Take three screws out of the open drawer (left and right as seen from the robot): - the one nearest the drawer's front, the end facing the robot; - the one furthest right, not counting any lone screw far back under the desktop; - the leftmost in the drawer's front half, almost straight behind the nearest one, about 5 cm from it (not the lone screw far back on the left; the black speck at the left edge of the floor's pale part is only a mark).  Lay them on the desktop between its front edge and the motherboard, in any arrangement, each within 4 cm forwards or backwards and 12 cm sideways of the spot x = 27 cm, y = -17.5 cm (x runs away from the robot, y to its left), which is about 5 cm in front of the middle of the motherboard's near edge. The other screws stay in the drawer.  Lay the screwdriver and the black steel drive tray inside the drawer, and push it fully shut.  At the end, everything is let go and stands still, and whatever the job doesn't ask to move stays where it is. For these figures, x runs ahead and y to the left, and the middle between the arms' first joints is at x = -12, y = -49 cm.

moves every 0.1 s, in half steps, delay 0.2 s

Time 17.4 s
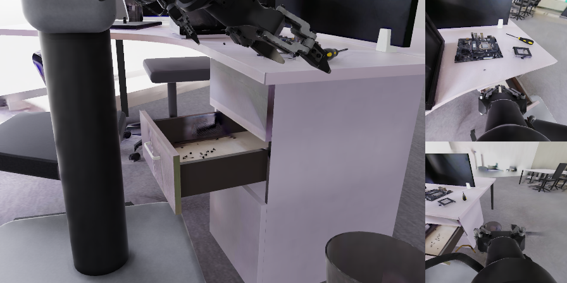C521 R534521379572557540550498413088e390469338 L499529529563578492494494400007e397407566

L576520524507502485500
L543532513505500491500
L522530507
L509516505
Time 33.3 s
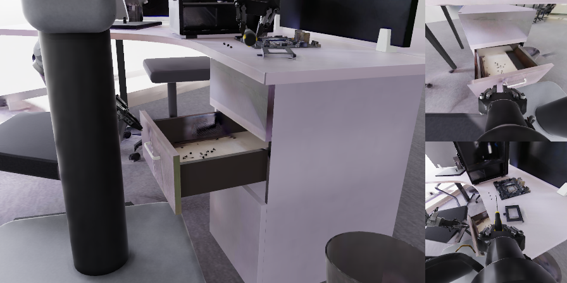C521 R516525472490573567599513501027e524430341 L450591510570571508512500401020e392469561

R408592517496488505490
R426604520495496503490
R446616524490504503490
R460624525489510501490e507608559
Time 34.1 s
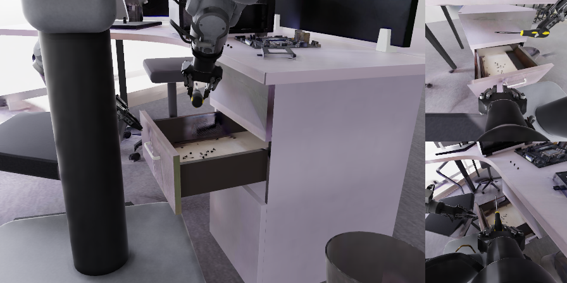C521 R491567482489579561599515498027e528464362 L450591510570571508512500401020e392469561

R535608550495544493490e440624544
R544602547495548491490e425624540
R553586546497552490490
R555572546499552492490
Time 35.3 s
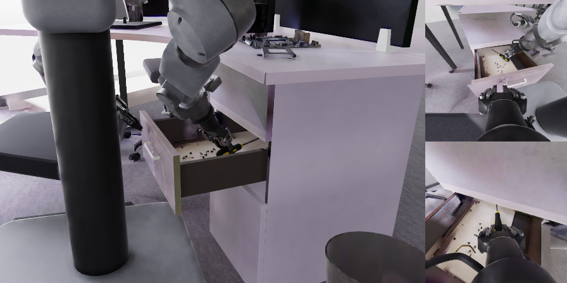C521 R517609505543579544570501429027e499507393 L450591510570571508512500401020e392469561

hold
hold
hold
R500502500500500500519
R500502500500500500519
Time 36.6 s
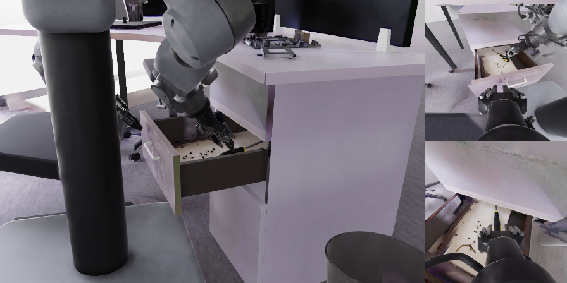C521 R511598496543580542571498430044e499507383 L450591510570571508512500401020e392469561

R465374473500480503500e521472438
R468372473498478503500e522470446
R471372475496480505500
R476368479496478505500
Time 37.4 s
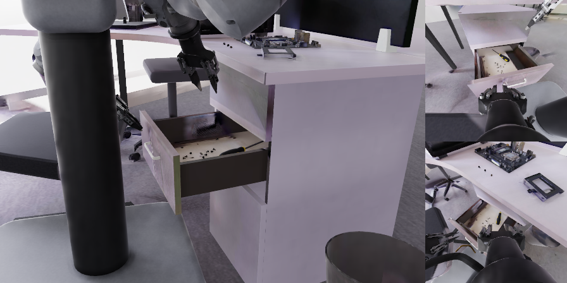C521 R498550484524586545588500453044e514489366 L450591510570571508512500401020e392469561

R564390489492474501500
R597408500490474500500e602224503
R633442502488478496500e563214514
R644464504488480496500
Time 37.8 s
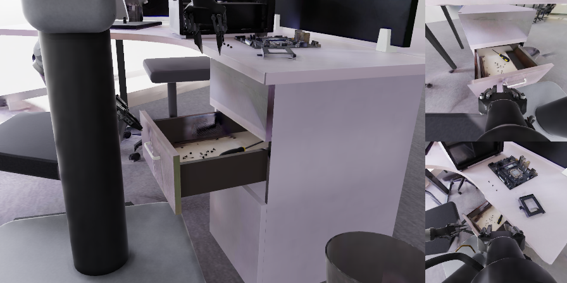C521 R505528482511589544596502472044e530457368 L450591510570571508512500401020e392469561

R652482504488484496500
R649488507488484496500e487358556
R632494507490488497500e487402559
R623494508491490495500
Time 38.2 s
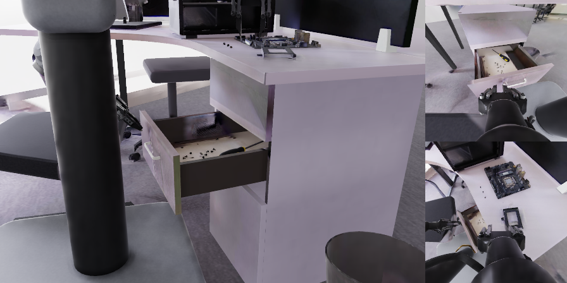C521 R533523485503592538599501489044e535417374 L450591510570571508512500401020e392469561

R586498504494494498500
R562498502496498499500
R530500498e492470527
R515500497e491470521
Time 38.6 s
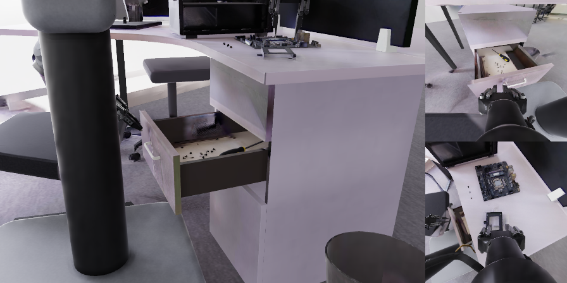C521 R547523486501594535600501494044e534408381 L450591510570571508512500401020e392469561

R507500495
R502502497
hold
hold
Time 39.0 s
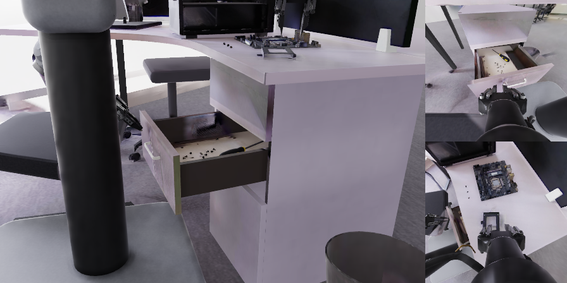C521 R549523486502594534600500494044e534406384 L450591510570571508512500401020e392469561

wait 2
R503514502
R506530505
R505544507e502502537
R504546511e499496547
R504536508
R505526507
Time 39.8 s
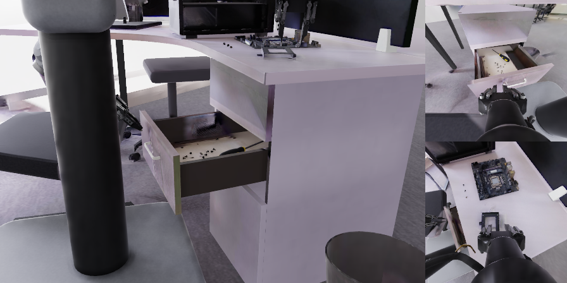C521 R549530488502594535600500494044e534407388 L450591510570571508512500401020e392469561

R500518503500500500460
R500508500500500500460e494486521
R500504497500500500468e491478521
R502500497498500499488
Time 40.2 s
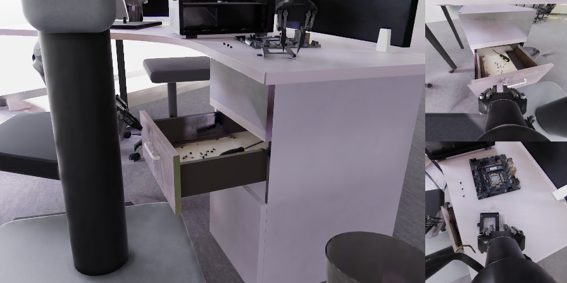C521 R550533489502594535600501494014e534407393 L450591510570571508512500401020e392469561

R500500497500500500487
R498500499500498500487
R496492499
R494484501e491478508
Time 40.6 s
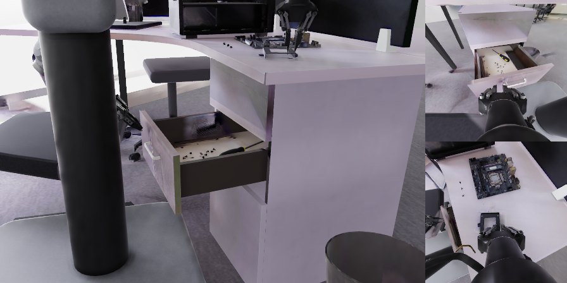C521 R550533489502594534600500494014e533403395 L450591510570571508512500401020e392469561

R490464500e486464502
R490452497
R490468497
R496486499
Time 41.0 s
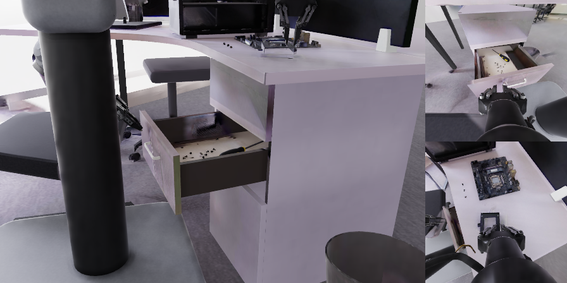C521 R549527489502594534600500494014e532401394 L450591510570571508512500401020e392469561

hold
hold
hold
R478484496502498497490
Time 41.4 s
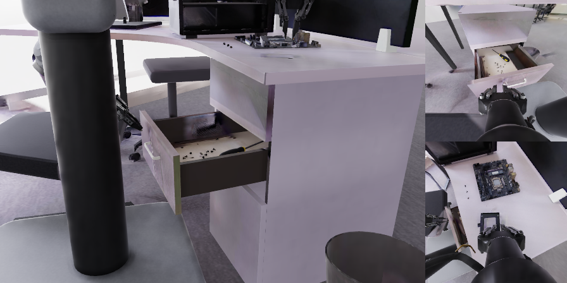C521 R548526489502594535600500495014e530397392 L450591510570571508512500401020e392469561

R455468490507494495490
R410470485509488495490
R380482482512486494490
R358506480512486494490
R358520480512488494490
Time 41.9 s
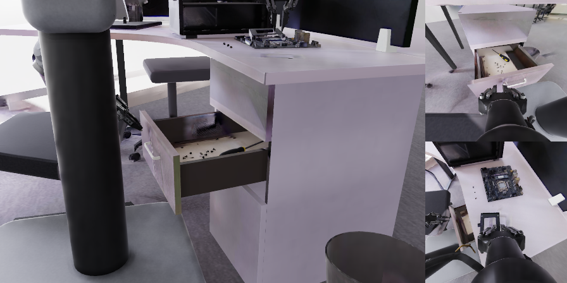C521 R534521486505591541600495500014e529395388 L450591510570571508512500401020e392469561

R360542481508490496490
R366558484507490498490e537584511
R383580490505494497490e547624527
R397598495505500497490
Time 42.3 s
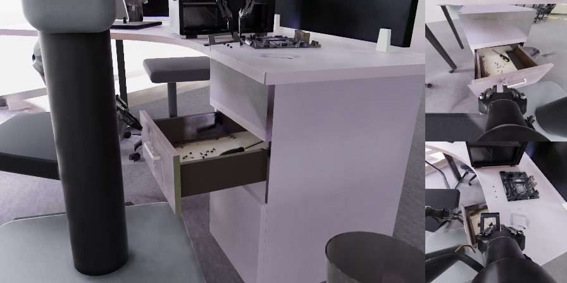C521 R510527483508587548599488506014e531402388 L450591510570571508512500401020e392469561

R425614505502504497490
R448626505498506499490e516670538
R488630516497506498490e505674507
R504632524494508501490
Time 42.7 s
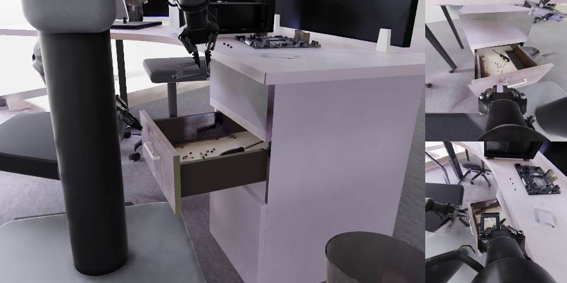C521 R495549484512586550599484504014e537427397 L450591510570571508512500401020e392469561

R531626532494506501490
R538624532493502502490e478608498
R538628522489496504490e475608486
R522632514489494511490
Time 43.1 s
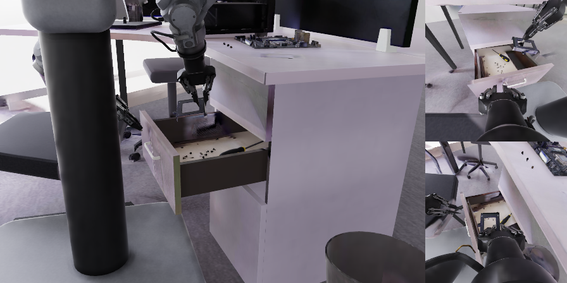C521 R498578490511589545599486504014e535455401 L450591510570571508512500401020e392469561

R505622504489490511490
R490618490487488510490e469572514
R487596485489490507490e468570498
R495574491494496508490
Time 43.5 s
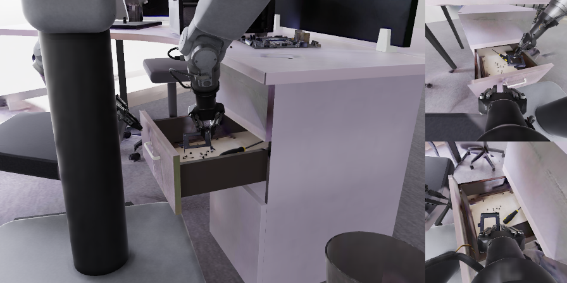C521 R497601490500593538599495513014e530469403 L450591510570571508512500401020e392469561

R506546499
R509534502
R503520500e487524490
R499508502e491518488
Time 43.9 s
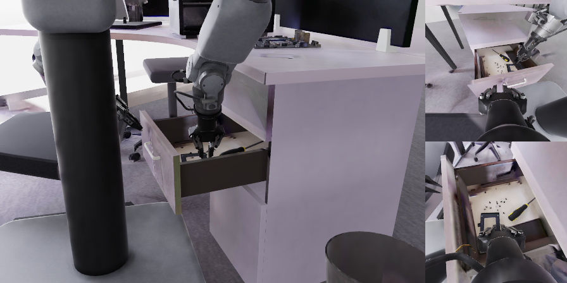C521 R497610489497593536599498514014e527476403 L450591510570571508512500401020e392469561

hold
hold
hold
hold
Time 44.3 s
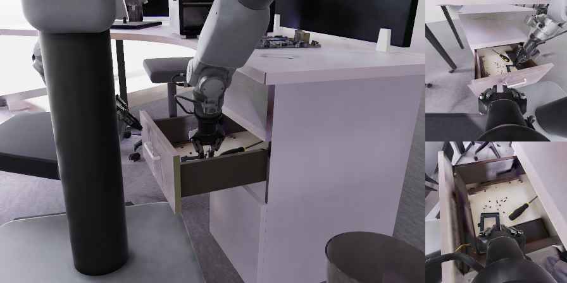C521 R497611489497593536599498514014e526478402 L450591510570571508512500401020e392469561

R500500500500498500519
R500502500500498500519
R500500500500500500516
R500500500500500500505
R500474490e505498471
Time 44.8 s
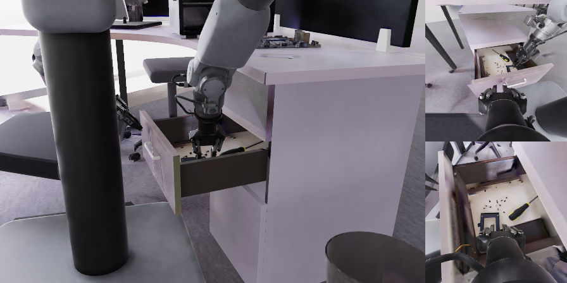C521 R497611489497593536599498515031e526478401 L450591510570571508512500401020e392469561

R500448480e516484454
R504414460501512498500
R503394447502518497500
R501398424507526501509
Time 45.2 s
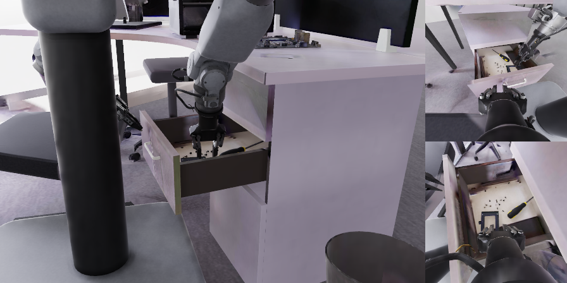C521 R499602484500593536599496511031e528475391 L450591510570571508512500401020e392469561

R504408414510530503509
R507426397512536504517e491458369
R510430399514542501512e476460365
R510444383512544501517
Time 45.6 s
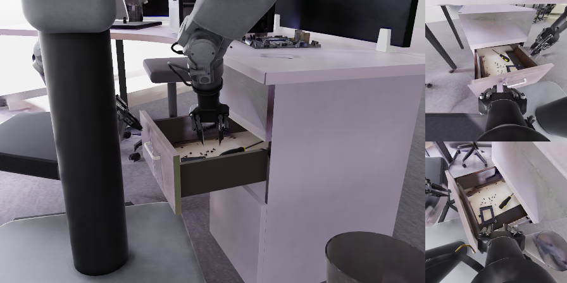C521 R504582464511590541599496483046e527466363 L450591510570571508512500401020e392469561

R506450382515544504512
R507458394514538501507
R506464405510534500500e420476384
R503474434507524501500e436486419
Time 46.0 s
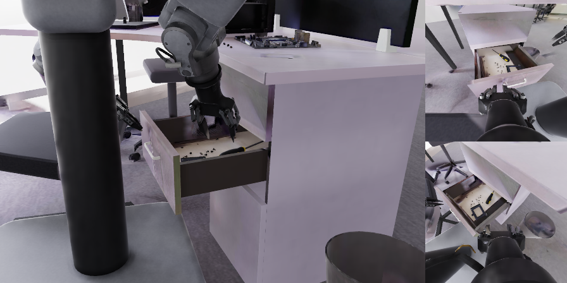C521 R507574444523586545590498457059e519460341 L450591510570571508512500401020e392469561

R502482458506518499500
R502488484503508500500
R495498493
hold
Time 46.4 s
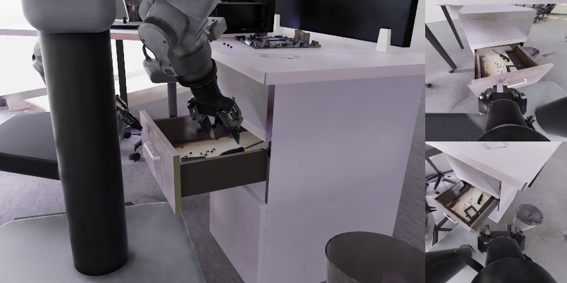C521 R509570434529585544584500445059e510457328 L450591510570571508512500401020e392469561

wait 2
L515500507
L533500513
L558496523
L569496529
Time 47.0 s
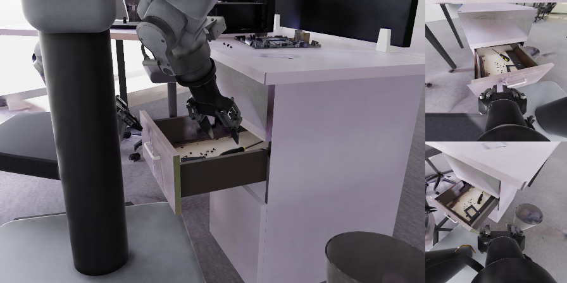C521 R508570434529585544584500445059e509457328 L452592510570571508512500401020e392469562

L583492534e505494504
L588490536502498494500e503496502
L584490535
L581492533
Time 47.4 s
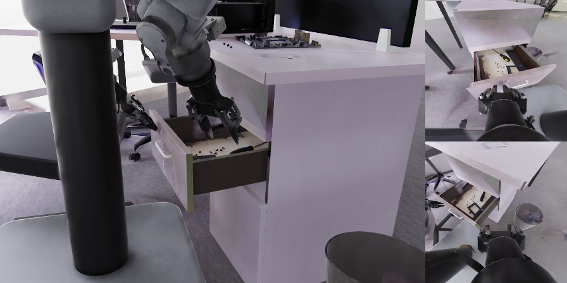C521 R508570434529585544584500445059e509457328 L466593516569572508512499401020e395468563

L583490534
L584490535
L586490537
L586490537
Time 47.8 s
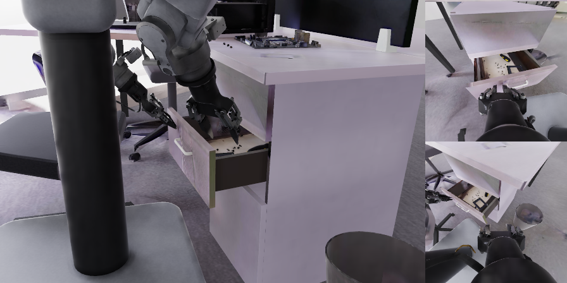C521 R508570434529585544584500445059e509457328 L479593521569572508512499401020e397469564

L583490537e505512497
L580490534e502514494
L568490530
L559492526
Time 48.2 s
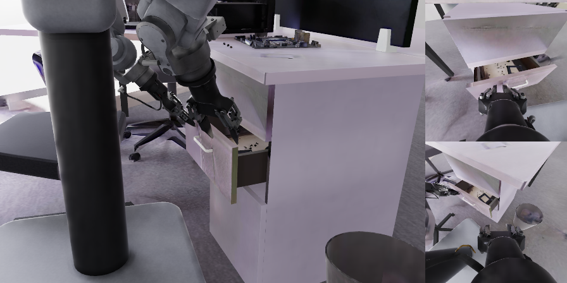C521 R508570434529585544584500445059e509457328 L491592525569572508512499401020e399470564

L547492521
L539492518
L532494515
L529494515
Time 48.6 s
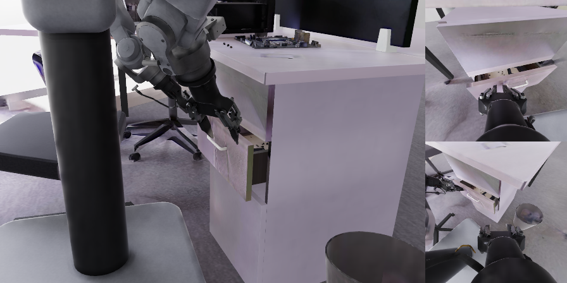C521 R508570434529585544584500445059e509457328 L499592528570571508512499401020e400472563

L520494510
L514494508
L514492508
L514492508
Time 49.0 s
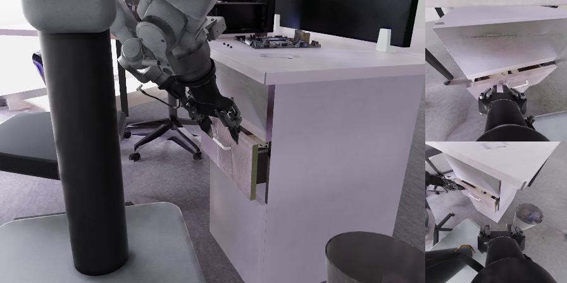C521 R508570434529585544584500445059e509457328 L501592529569572508512499401020e401472563

L514492508
L514492508
L514492508
L514492508
L484478498502500497510
L455464485502500497510
L427462473500500500529
L413466465499502502524
L433474473499502502524
